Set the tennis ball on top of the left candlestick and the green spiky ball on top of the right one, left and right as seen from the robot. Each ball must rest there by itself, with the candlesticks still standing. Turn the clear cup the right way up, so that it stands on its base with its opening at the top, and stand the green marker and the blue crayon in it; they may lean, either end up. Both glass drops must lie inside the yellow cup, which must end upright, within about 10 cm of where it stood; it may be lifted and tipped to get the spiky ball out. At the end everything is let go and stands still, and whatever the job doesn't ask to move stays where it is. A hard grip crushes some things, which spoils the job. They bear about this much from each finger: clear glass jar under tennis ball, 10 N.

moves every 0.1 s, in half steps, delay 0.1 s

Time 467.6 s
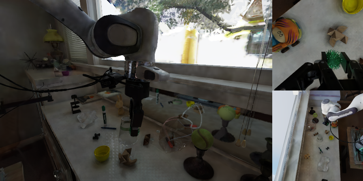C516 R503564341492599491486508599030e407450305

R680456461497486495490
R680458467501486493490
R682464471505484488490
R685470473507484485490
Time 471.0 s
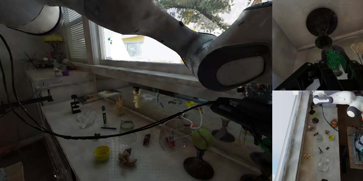C516 R587566326537592515462500593030e449477313

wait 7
R507516495
R516530490
R523546488
R530558486
R532560490
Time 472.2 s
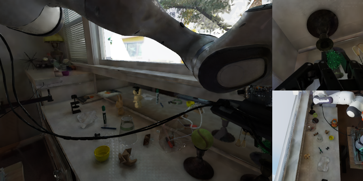C516 R586568325536592515463499593030e449477313

R532554496
R534542500501498493490
R533534502499496492490
R531522503499496492490
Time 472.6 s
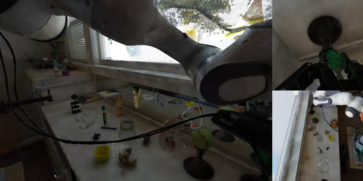C516 R587575324534593514464499593030e451480313

R530514502499496492490
R530510502501496493490
R528510500501496493490
R528510500501496493490
R528510500501496493490
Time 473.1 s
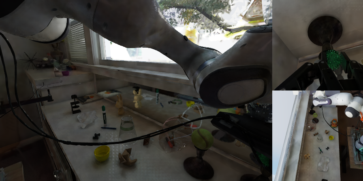C516 R587576324535593515463499593030e452481313

R526510501500498494520
R518510500500498494520
R513506500500500497520
R504502501501500498513
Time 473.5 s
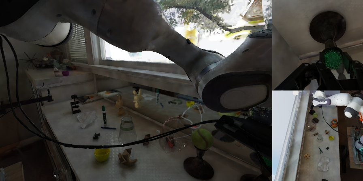C516 R590578324537592515462500593046e454483313

hold
R497494500
R497494500
R494496500
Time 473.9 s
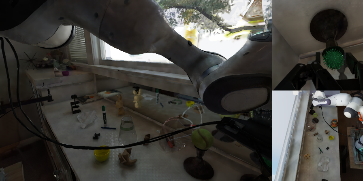C516 R591578324538591515462500593050e454484313

R494498500
R494498500
R494498500
R494498500
R494498500
R493498499
R493498499
R493498499
R493498499
R493500499
R493502499
R496502499
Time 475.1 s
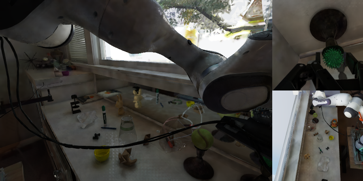C516 R591577324538591515462500593050e454484313

hold
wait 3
R491478498
R484458494
R456424505499502502500
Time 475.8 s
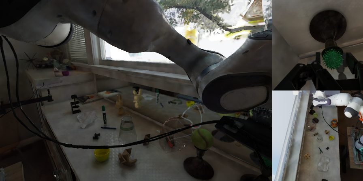C516 R590577324538591516463500593050e453482313

R432400516497504503500
R396400551496506507484
R369408578495508509484
R351434602494510510488
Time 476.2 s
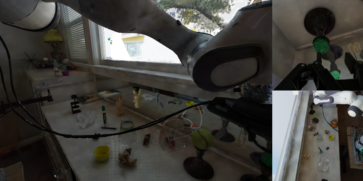C516 R582561331538591517463498593038e443472314

R345456612492512509500
R343476614494512508500
R350486612493512505500
R360498610495512503500
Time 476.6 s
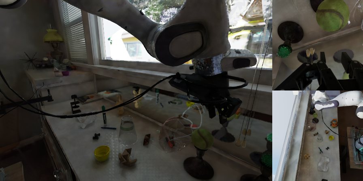C516 R562556349533593515465498594034e430462316

R366504609494514500500
R374518608496514499500
R380528611496514499500
R393550611496514499500
